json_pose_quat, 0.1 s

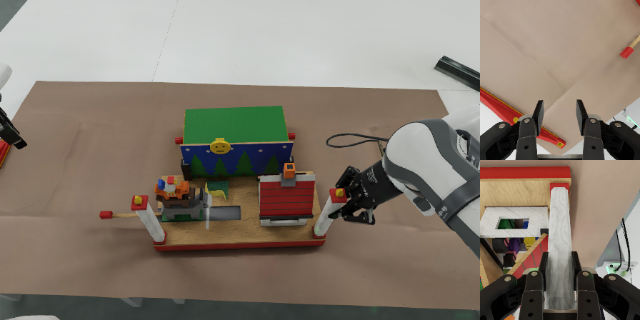R 316 -211 188, -4 50 -86, -100 -7 1, 27. L 434 532 263, 0 0 -100, -72 -70 0, 44. Camera -2 -10 827, 57 2 -82, 4 -100 0
{"right": {"position": [0.316, -0.211, 0.188], "rotation": [0.174, -0.704, 0.660, 0.194], "gripper": 0.027}, "left": {"position": [0.434, 0.532, 0.263], "rotation": [0.001, 0.921, -0.389, 0.000], "gripper": 0.044}}

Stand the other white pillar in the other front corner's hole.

{"right": {"gripper": 0.045}, "left": {"gripper": 0.043}}
